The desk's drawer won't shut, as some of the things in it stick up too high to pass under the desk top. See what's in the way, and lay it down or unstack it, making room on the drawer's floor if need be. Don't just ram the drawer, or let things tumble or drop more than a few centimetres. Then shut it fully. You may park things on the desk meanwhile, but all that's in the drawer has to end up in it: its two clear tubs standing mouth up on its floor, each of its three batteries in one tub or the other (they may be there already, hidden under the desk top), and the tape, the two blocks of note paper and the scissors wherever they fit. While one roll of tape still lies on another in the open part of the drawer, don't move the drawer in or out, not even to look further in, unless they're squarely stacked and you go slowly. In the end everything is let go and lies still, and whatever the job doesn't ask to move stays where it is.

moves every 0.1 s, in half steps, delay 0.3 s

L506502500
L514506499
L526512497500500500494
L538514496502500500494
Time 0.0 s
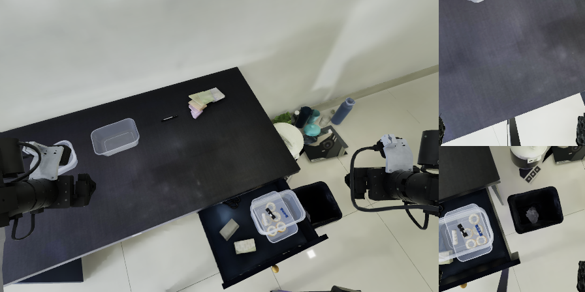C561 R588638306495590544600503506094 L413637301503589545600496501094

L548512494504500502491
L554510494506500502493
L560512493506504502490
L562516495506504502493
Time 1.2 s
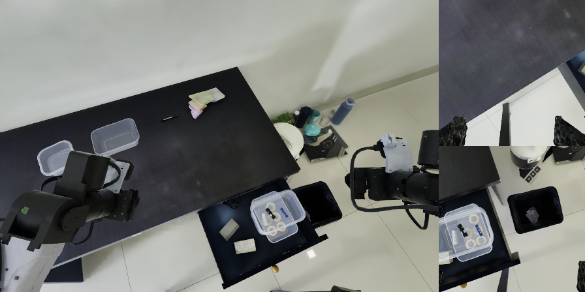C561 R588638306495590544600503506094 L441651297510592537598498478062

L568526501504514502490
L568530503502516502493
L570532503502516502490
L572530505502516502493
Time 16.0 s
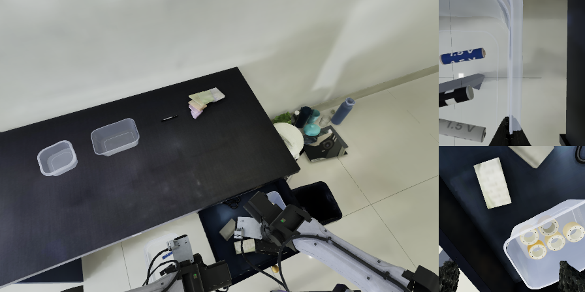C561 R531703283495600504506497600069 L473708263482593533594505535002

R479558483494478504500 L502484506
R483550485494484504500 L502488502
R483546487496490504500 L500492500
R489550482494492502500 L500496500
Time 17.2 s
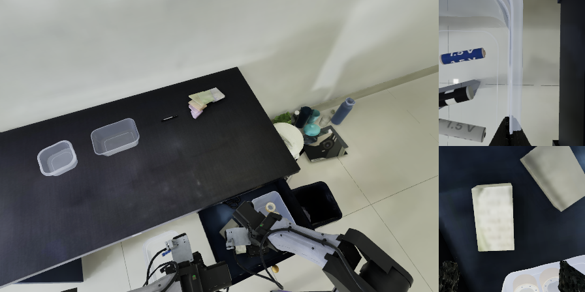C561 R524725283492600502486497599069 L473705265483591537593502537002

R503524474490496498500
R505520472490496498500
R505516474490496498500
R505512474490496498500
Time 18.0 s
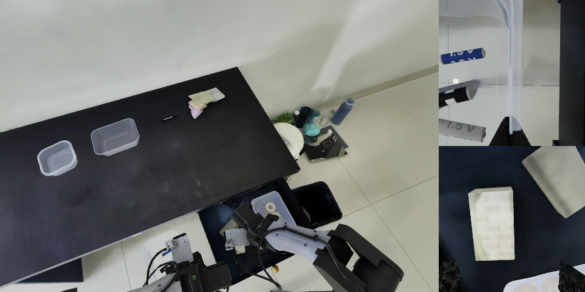C561 R523728283491600502485497599069 L473705265483591537593502537002

R506504490
R502500496
hold
hold
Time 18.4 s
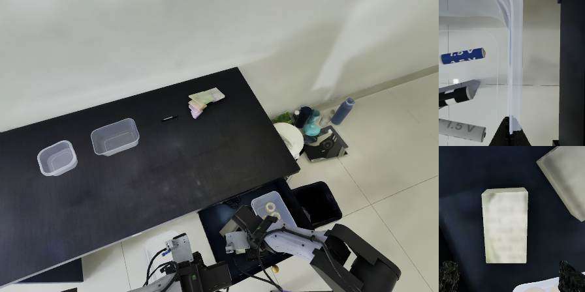C561 R523729280492600498484500599069 L473705265483591537593502537002

R500506500
R500512500
R498528500500498498500
R494538500
R492546500
R490544504502496504500
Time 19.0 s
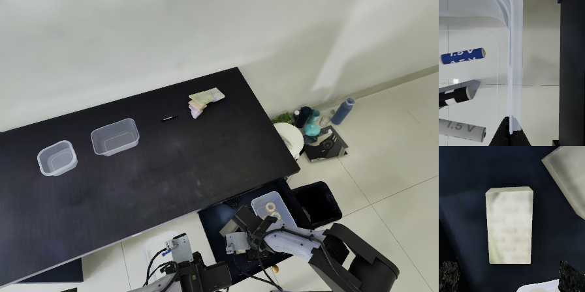C561 R524731279493600497484502599069 L473705265483591537593503537002

R486538509504498504500
R486524511504498506500
R486518511506498506500
R486516509506500506500
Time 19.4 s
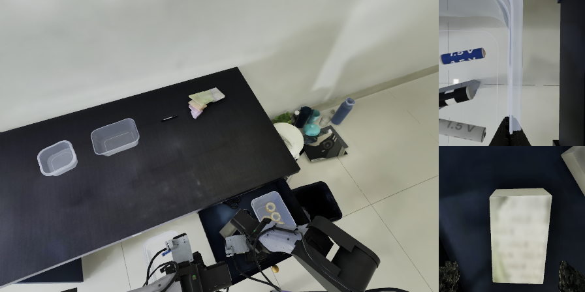C561 R524738277495600495482504598069 L473705265483591537593503537002

R490520506
R492522504
R492516504
R492516504
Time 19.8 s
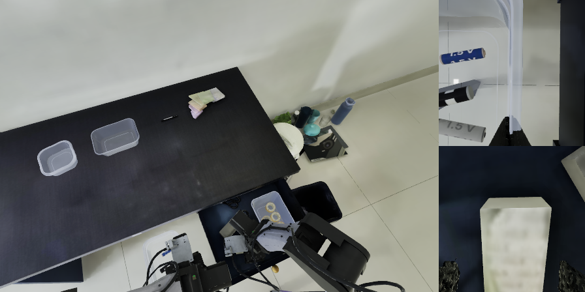C561 R523741278494600496482503598069 L473705265483591537593503537002

R492516504
R494514504
R496510504
R496504506
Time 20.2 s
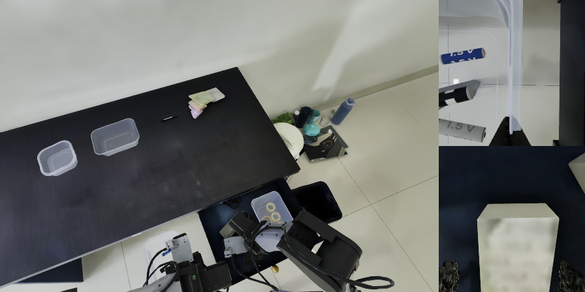C561 R523744278494600496481503598069 L473705265483591537593503537002

R496502504
R496502504
R498502502
hold
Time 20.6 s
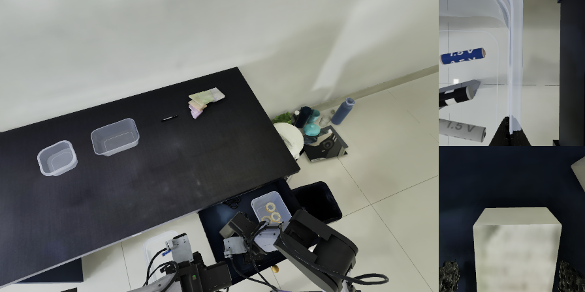C561 R522745278493600496481502598069 L473705265483591537593503537002

R500502502500502500486
R500502502500502500486
R500500502500502500493
hold
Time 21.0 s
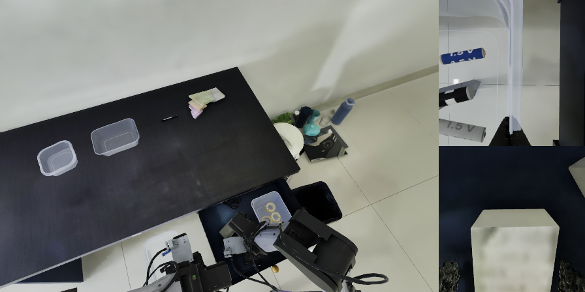C561 R522745278493600497481502598066 L473705265483591537593503537002

hold
hold
R498498502500500500476
R498498502500500500476
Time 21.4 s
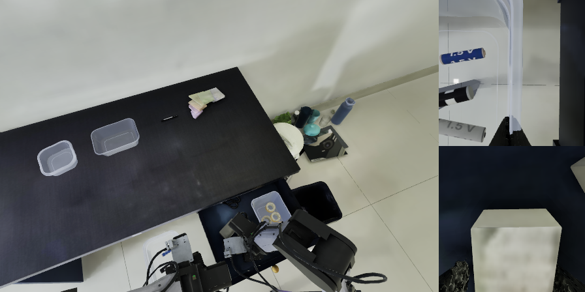C561 R522746278493600497481502598056 L473705265483591537593503537002

R498498502500500500487
R498498502500500500491
R498498502500500500491
R498498502500500500491
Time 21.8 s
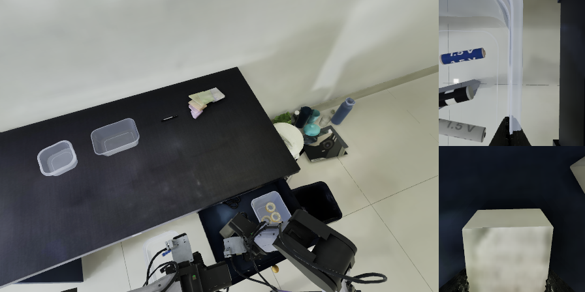C561 R522746278493600497481502598041 L473705265483591537593503537002

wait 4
R498492502
R500484502
R500470500
R498456502
R494432506
R490418508
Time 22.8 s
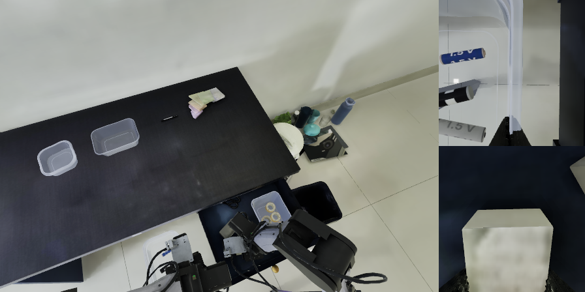C561 R523746278494600496481503598041 L473705265483591537593503537002

R494410508
R504410504
R518420505
R528428509
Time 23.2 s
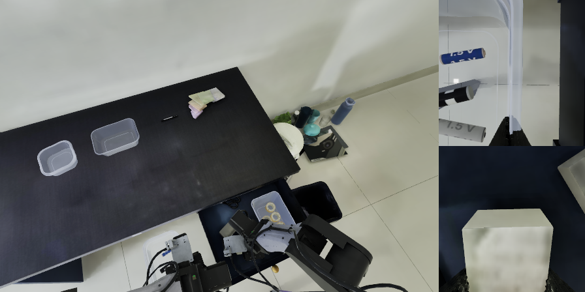C561 R522738278493600496481502598041 L473705265483591537593503537002

R545442520500494498490
R555452528502488498490
R564460535502480500490
R566466539502476500490
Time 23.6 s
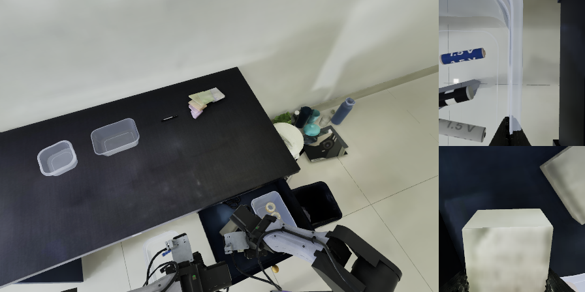C561 R523727279493600497483502598041 L473705265483591537593503537002

R568470541502472502490
R566470541504470502490
R562468541504468504490
R560468541504468504490
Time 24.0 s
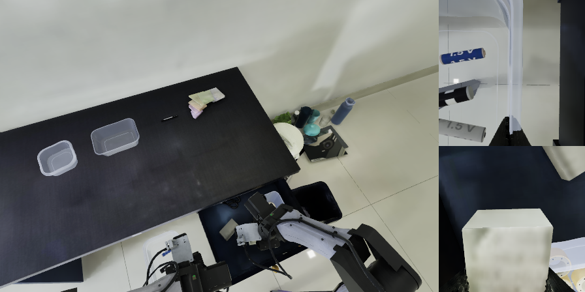C561 R534723285495600495480503598041 L473705265483591537593503537002

R554474538504470504490
R549484530504474504490
R539502520502478504490
R531516515502482504490
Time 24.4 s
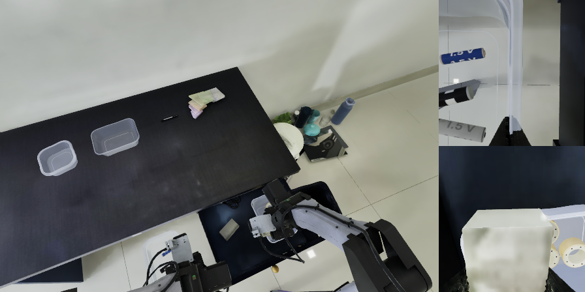C561 R545721292496600495472503596041 L473705265483591537593503537002

R519538511500486504490
R510560508500488502490
R504550504502490502490
R502548500502492504490
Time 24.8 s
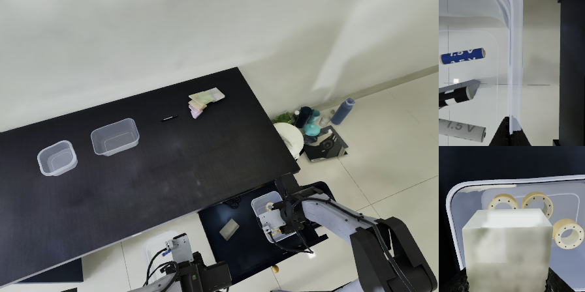C561 R551722296495600496467502594041 L473705265483591537593503537002

R502544500504494504490
R502548498502496504490
R504540494
R504532496
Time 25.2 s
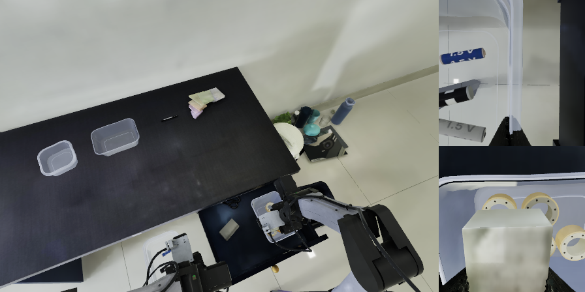C561 R552729297495600495464503593041 L473705265483591537593503537002

R504528498
R504528494
R506530490
R506524490
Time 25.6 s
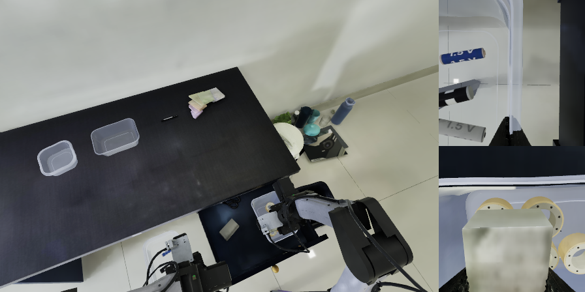C561 R552734297495600496464502593041 L473705265483591537593503537002

R506524490
R506524490
R505524488
R507518486
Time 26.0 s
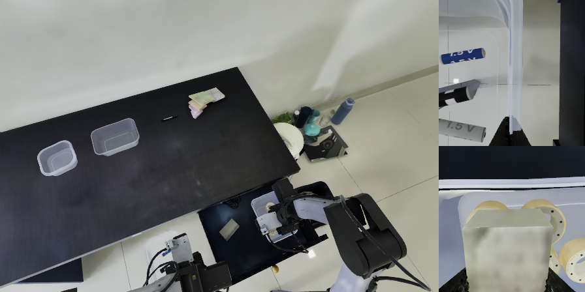C561 R552737298495600497464501593041 L473705265483591537593503537002

R507512486
R505510488
R505510488
R507510486
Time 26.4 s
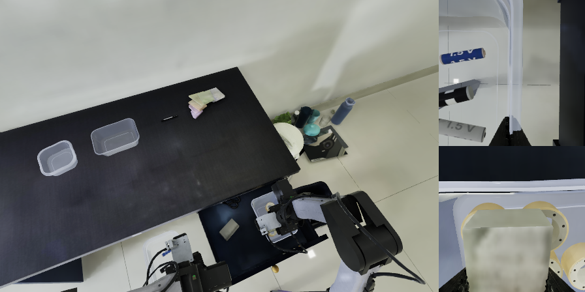C561 R552739298495600497464501593041 L473705265483591537593503537002

R505508488
R504504492498496500514
R500502498500498500514
R500500500500498500511
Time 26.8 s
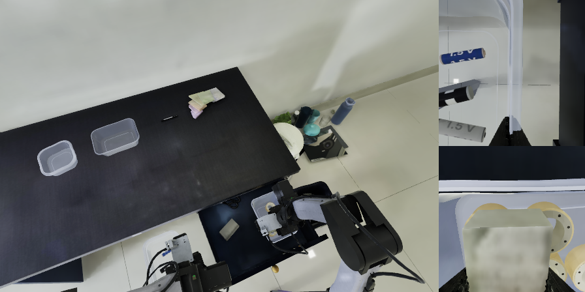C561 R552739297494600496464501593041 L473705265483591537593503537002

hold
hold
hold
hold
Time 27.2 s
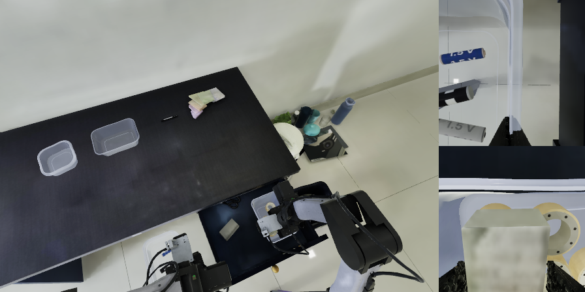C561 R552740297494600496462501593054 L473705265483591537593503537002

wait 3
R500494498
R500486498
R500470498
R500456498500502500500
R494444502500510498500
R490436506502516500500
R486440509502526498500
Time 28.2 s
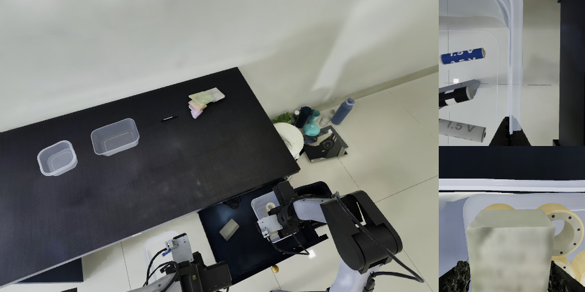C561 R552739296494600495462503592054 L473705265483591537593503537002

R484446511502532498500
R480450511502538496500
R476450511504542496500
R475452513504548494500
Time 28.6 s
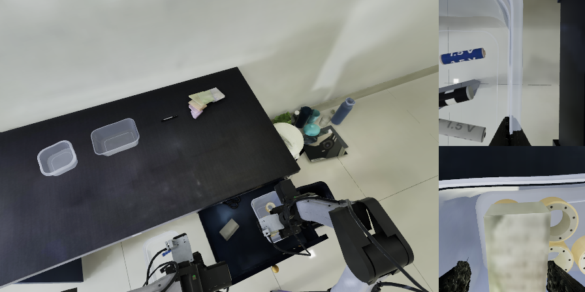C561 R553734295494600494468504595054 L473705265483591537593503537002

R475452515506550494500
R473454517506554494500
R475456517508556492500
R471456517508558492505
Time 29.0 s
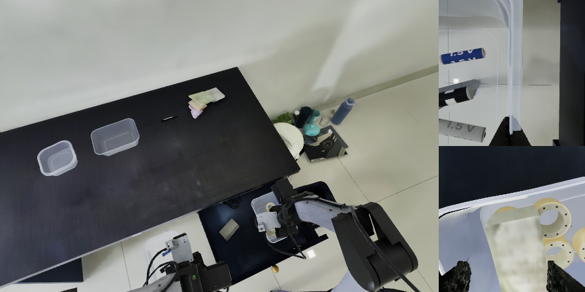C561 R550731294494600492486507599054 L473705265483591537593503537002

R469458517508560492505
R467460520510562492500
R467462520510564494500
R465464520510564494500
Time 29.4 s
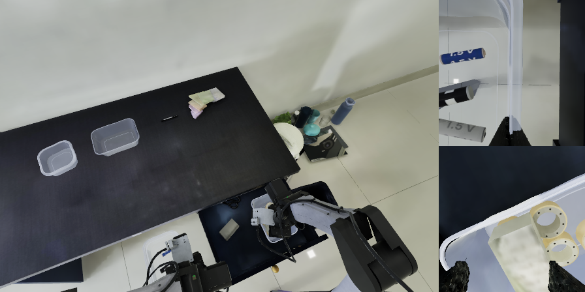C561 R546728293495600492510509599057 L473705265483591537593503537002

R465464520512564493500
R463466520512564493505
R463470520512564493505
R465472520512566493500
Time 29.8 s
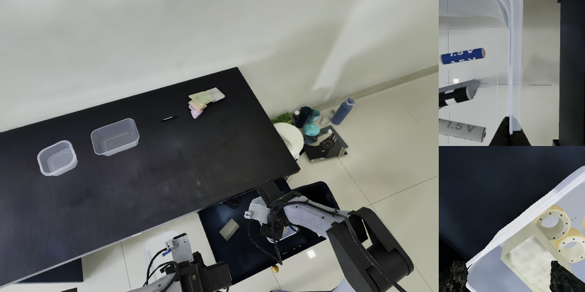C561 R542727293496600492536509593058 L473705265483591537593503537002

R465474520512564493500
R465476518510564494500
R467480516510564494500
R467484514508564492505
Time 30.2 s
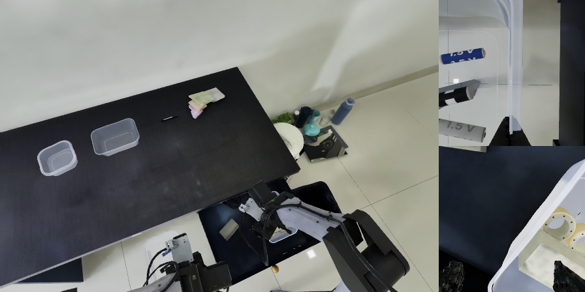C561 R537725293496600494560507579063 L473705265483591537593503537002

R468488511508564492505
R468488511508564492500
R468486511510566492500
R469486513510566492500
